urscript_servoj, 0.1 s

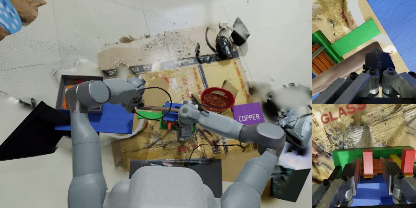R joints 0 56 -70 91 -36 21 -63, 396 -117 164, 0 0 -100, 4 100 0, 31. L joints -31 -79 122 -70 47 -36 5, 508 143 176, 0 0 -100, 54 84 0, 0. Camera 71 31 1518, 33 1 -95, 6 -100 1
servoj([-0.0011, 0.9739, -1.2273, 1.5814, -0.6229, 0.3700, -1.1080]) # right
rq_move(177) # right
servoj([-0.5466, -1.3722, 2.1342, -1.2274, 0.8271, -0.6198, 0.0818]) # left
rq_move(255) # left

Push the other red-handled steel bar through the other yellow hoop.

servoj([0.0046, 0.9545, -1.2263, 1.6244, -0.6119, 0.3561, -1.1280]) # right
rq_move(174) # right
servoj([-0.5533, -1.3694, 2.1344, -1.2300, 0.8241, -0.6257, 0.0798]) # left
